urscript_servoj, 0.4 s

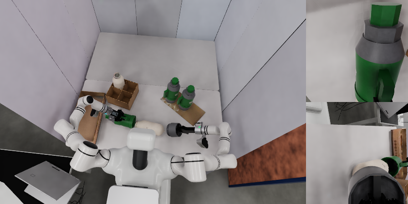R joints 13 88 -91 -55 -78 -87 -15, 290 -217 141, 13 79 -60, 12 59 80, 13. L joints -30 -84 109 61 -96 -73 -79, 347 180 126, 4 -59 -81, 97 -16 16, 16. Camera -128 -49 1354, 46 2 -89, 9 -100 2
servoj([0.2334, 1.5288, -1.5816, -0.9592, -1.3561, -1.5140, -0.2680]) # right
rq_move(203) # right
servoj([-0.5312, -1.4588, 1.9032, 1.0707, -1.6731, -1.2800, -1.3799]) # left
rq_move(191) # left

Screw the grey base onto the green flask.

servoj([0.2413, 1.5556, -1.6056, -0.9372, -1.3945, -1.4721, -0.2858]) # right
rq_move(255) # right
servoj([-0.5296, -1.4668, 1.9122, 1.0729, -1.6599, -1.2731, -1.3880]) # left
rq_move(255) # left
